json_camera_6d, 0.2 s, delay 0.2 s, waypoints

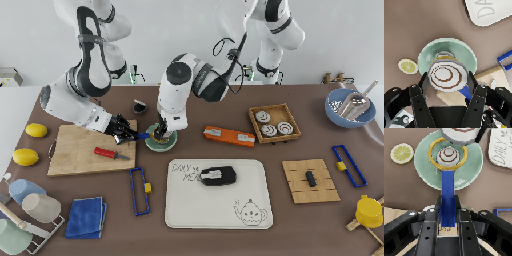R -224 30 961, 60 35 73, 23 79 -57, 20. L -107 10 948, -21 46 86, -45 74 -50, 66. Camera 891, 1 -58 -81
{"right": {"position": [-0.224, 0.030, 0.961], "rotation": [0.769, -0.507, -0.389, 0.233, 0.789, -0.568], "gripper": 0.020}, "left": {"position": [-0.107, 0.010, 0.948], "rotation": [0.864, 0.500, -0.050, -0.455, 0.735, -0.503], "gripper": 0.066}}

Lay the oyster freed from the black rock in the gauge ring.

{"right": {"position": [-0.224, 0.030, 0.960], "rotation": [0.768, -0.510, -0.387, 0.238, 0.789, -0.566], "gripper": 0.000}, "left": {"position": [-0.123, 0.003, 0.965], "rotation": [0.887, 0.457, -0.063, -0.417, 0.736, -0.534], "gripper": 0.026}}
